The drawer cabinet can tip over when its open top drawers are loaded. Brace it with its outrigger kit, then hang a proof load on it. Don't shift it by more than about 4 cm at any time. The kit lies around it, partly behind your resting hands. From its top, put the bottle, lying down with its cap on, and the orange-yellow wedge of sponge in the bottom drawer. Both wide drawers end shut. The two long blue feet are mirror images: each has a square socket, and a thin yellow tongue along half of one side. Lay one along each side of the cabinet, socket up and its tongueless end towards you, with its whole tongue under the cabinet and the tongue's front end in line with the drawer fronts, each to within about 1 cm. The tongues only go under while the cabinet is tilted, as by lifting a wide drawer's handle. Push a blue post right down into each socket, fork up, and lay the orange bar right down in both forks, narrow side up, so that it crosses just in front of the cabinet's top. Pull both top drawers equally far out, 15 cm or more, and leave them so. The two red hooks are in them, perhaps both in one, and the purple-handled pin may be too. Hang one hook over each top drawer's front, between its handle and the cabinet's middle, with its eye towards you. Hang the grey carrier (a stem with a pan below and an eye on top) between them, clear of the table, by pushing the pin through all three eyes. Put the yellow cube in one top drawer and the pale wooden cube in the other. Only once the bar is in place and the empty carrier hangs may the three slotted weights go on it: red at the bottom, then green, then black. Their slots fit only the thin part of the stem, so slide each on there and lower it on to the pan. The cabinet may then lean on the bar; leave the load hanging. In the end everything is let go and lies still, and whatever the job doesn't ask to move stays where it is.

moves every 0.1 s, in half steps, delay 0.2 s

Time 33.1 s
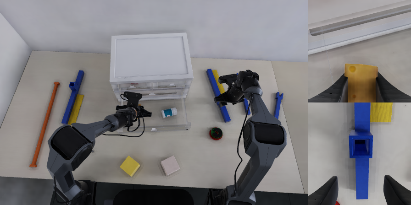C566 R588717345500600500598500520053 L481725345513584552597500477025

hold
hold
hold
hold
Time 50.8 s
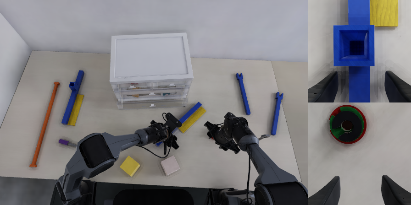C566 R567715299500600501569501428048 L518732313524594523566501425041

L502496508502500496478
L504496506502500496478
L504496506502500496478
L504496506
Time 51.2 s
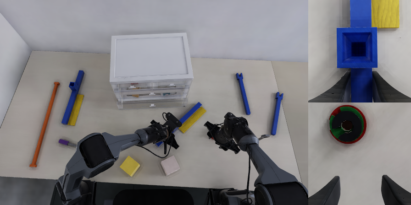C566 R567715299500600501569501428048 L518732313524594523566501425022

L502496508
L502496508
L504496506
L500472504
L496448502
L468442498502506498490
L444440495502512496490
L432448494502514494490
R490500507502498502500 L425460491502514494490
R483502511504494506500 L427464490504512492490
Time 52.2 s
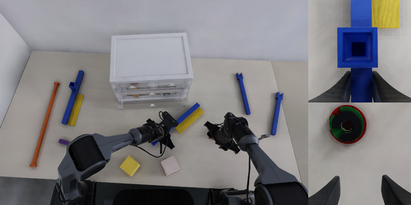C566 R567715299500600501569501428048 L509726311523595521562502422022

R477502517506492508500 L429464492506512492490
R479502517506494508500 L456468499505508490490
R468502526511490509500 L456470499505504490490
R456500535515486513500 L448472497507500490490
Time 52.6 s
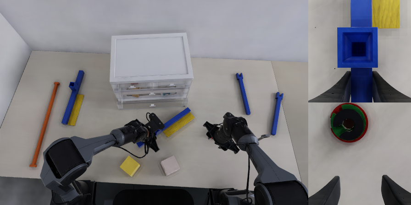C566 R566715299498600500571501429048 L495724308523596517556501417022

R446500541517482517500 L433472492507500490490
R456498537515486513500 L452476497507500492490
R451496543517486515500 L452478495506498492490
R443494550521484515500 L445478493507496492490
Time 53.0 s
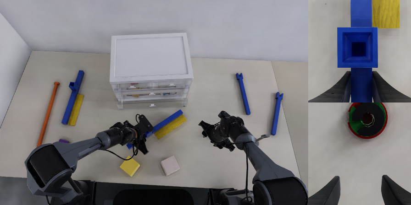C566 R560717302492600504575509435048 L484722305524596517555501416022

R433494556523482519500 L431480490507494492490
R447494545521486515500 L450482495508494494490
R445492547521486515500 L450484495506492494490
R441490550523484515500 L443484493506488492490
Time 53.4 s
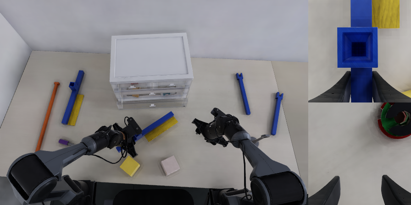C566 R552718308485598511579519442048 L473721302524596517556501417022

R431490556527482516500 L427486488506486494490
R447488547523486513500 L447488491506490494490
R445488549525486513500 L445490487506488496490
R439486552527486512500 L439490486504486496490
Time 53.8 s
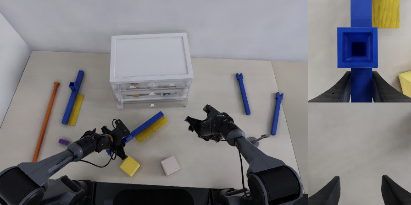C566 R544718313477596518582529451048 L462720300524595520561501421022

R429486558531484514500 L425492481504482496490
R447484547525490511500 L447494485502486496490
R443484552527490508500 L447494483502484496490
R435484558533488508500 L441492484504480498490
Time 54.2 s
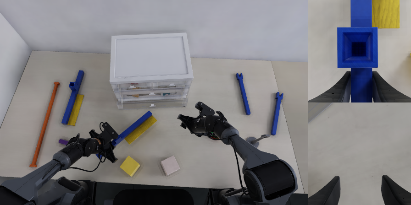C566 R536718318470592525584538461048 L451720297523595522567501425022

R434484560533486510500 L439494484504478498490
R430484564538488506500 L439496482502476498490
R428484569542488501500 L437496482502474498490
R440484560538492500500 L451496487502476496490
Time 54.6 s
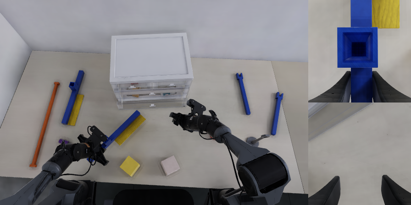C566 R526718325465587534585545473048 L441720294520595525575502433022

R437484558540492498500 L449496489504472496490
R431484558544492495500 L443496489504464496490
R445484549538494496500 L458496495504472498490
R441480546540496496500 L462496502504468498490
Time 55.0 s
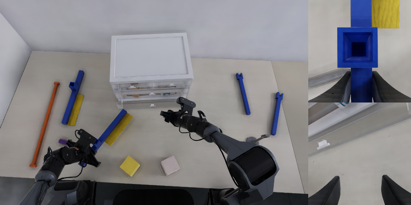C566 R516719332464581547588546487048 L431720291516595528585502447022

R431478544544494495500 L462496508504462498490
R446478539536496498500 L470496508502470498490
R448476533538498494500 L475496524504466498490
R448478531541498489500 L476498542504460500490
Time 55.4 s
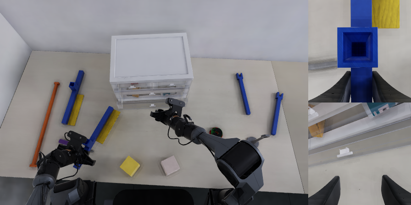C566 R506720336464572559590544500048 L425720291511595530592501462022

R456482529543500481500 L484496571506458500490
R467486522541504479500 L494494595508462502490
R481486519533506480500 L502490596510470501490
R493488514529508480500 L512490597512476501490
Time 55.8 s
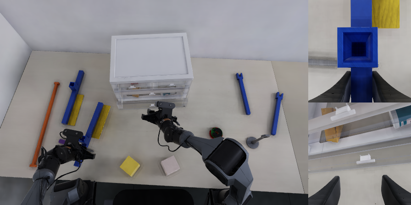C566 R499721339469563571593535510048 L423721297506595529598500480022

R499488510525510478500 L520492599512482499490
R500490508525510476500 L526492605510484499490
R500488508519508483500 L519490583510490499490
R504488506517508483500 L523492583512492499490
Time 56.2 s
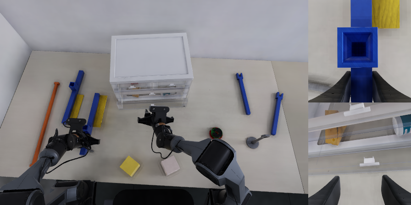C566 R498722339478558578597523511048 L426722310502596530600500491022

R506488502517508481500 L531496584510492499490
R508490500517510477500 L540498596510492499490
R506490502513508483500 L531492580512492499490
R506488504511506487500 L535494580512492497490
